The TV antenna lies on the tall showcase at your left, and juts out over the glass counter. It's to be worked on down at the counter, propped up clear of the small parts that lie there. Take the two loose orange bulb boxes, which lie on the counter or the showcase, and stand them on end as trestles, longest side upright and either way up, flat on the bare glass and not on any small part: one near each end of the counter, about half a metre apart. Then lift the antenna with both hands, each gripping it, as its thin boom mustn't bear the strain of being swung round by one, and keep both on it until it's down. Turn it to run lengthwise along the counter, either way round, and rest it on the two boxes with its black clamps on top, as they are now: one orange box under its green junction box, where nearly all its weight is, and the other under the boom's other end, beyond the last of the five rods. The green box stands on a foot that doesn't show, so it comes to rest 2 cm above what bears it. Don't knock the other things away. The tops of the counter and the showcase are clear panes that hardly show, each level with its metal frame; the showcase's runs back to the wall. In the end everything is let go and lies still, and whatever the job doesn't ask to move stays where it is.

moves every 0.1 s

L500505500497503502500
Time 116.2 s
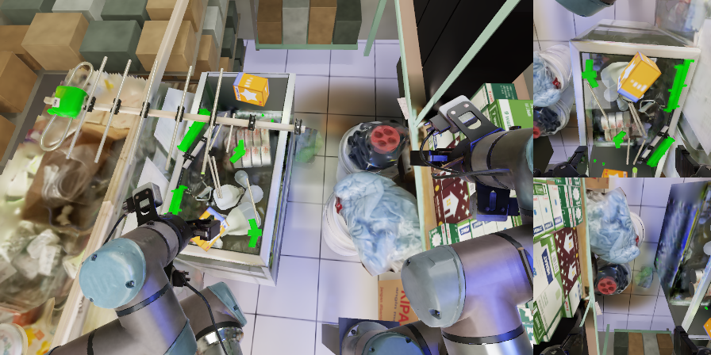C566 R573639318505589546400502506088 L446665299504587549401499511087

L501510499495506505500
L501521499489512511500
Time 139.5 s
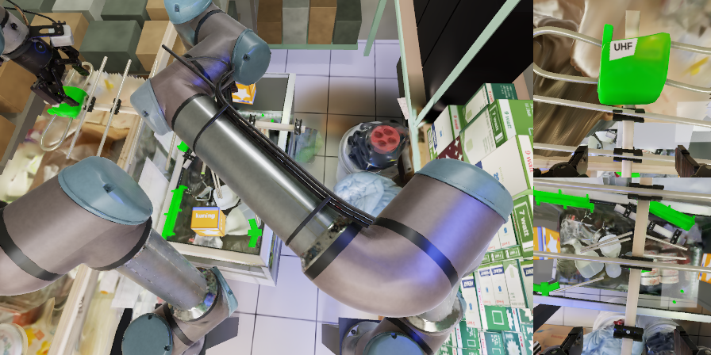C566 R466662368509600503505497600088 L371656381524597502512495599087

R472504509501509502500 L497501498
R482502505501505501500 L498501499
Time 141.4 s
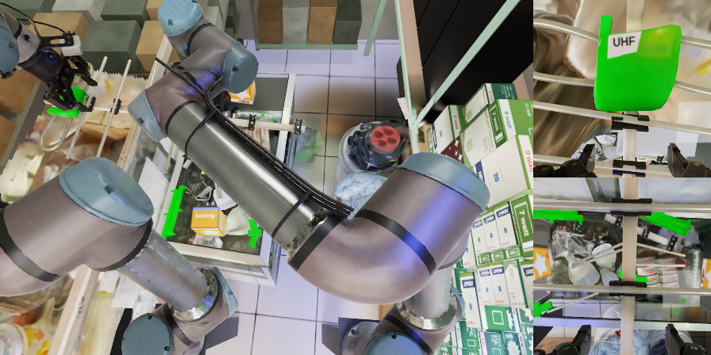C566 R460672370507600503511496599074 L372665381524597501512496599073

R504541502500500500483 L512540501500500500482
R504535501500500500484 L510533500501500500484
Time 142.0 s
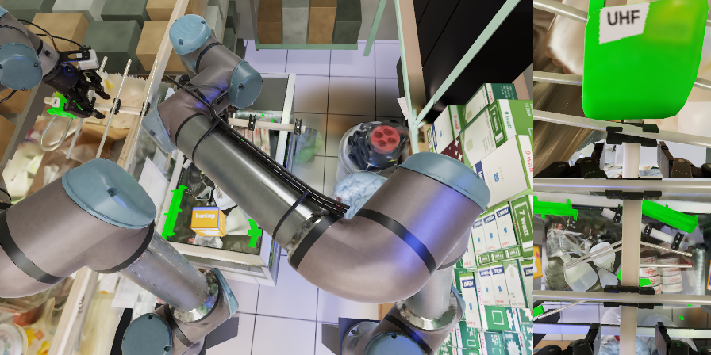C566 R461681371507600504511496599057 L375675381524597501512496599056

R501503500500500500460 L501500499500500500460
R501502500500500500460 L501499499500500500460
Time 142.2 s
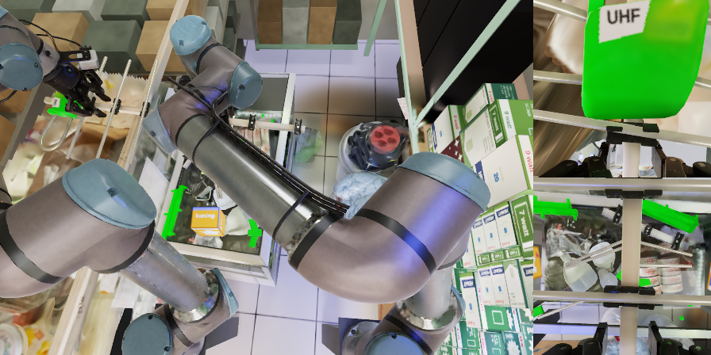C566 R461682371507600504511496599036 L375675381524597501512496599038

R501501500500500500460 L501499499500500500460
R501501500500500500473 L501499500500500500470
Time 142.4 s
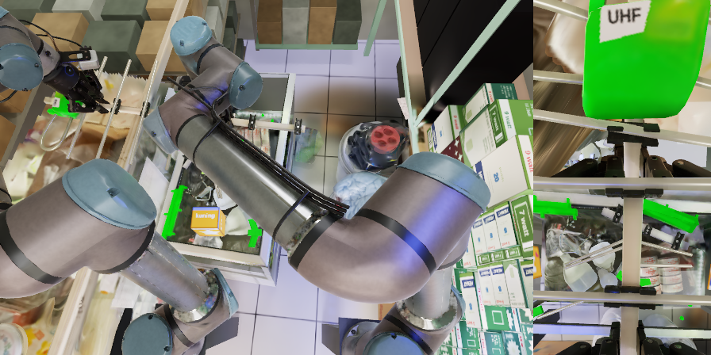C566 R461682371507600504511496599018 L375675381524597501512496599017

R501500500500500500483 L500499500500500500483
R501499500500500500483 L500499500500500500482
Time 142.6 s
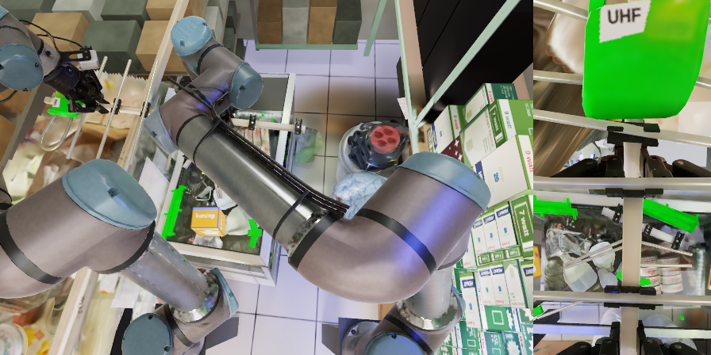C566 R461682371507600504511496599018 L375675381524597501512496599017

R500499499500500500483 L500499500500500500483
hold
R500493500 L500493500
R500487500 L500487500
R505480501500499500490 L504481498500499500490
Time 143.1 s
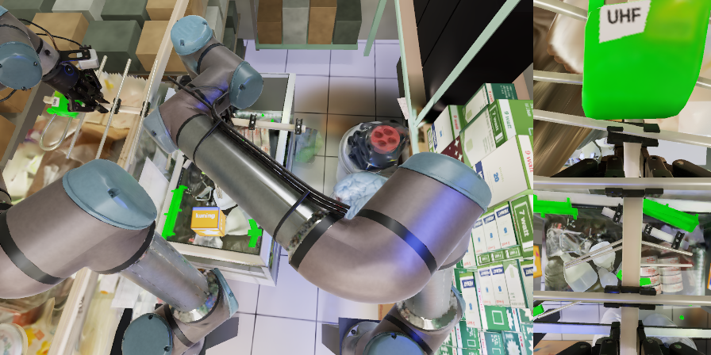C566 R461681371507600504511496599017 L375674381524597501512496599017

R509474502500498500490 L508476496500498500490
R521472505500495500490 L519474491500495500490
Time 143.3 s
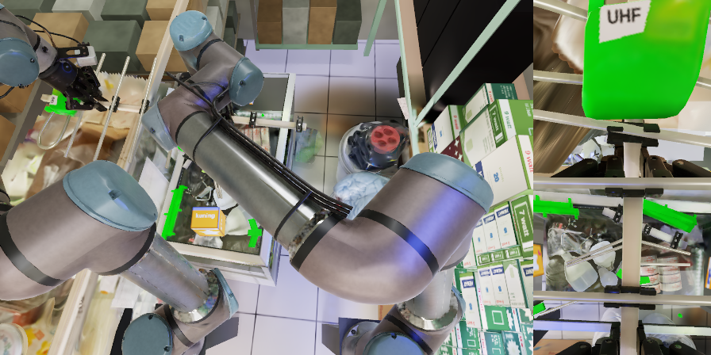C566 R462678371507600504510496599017 L376671381524597501511496599017

R531472508500493499490 L528474486500492500490
R543475512500489499490 L541477479501489500490
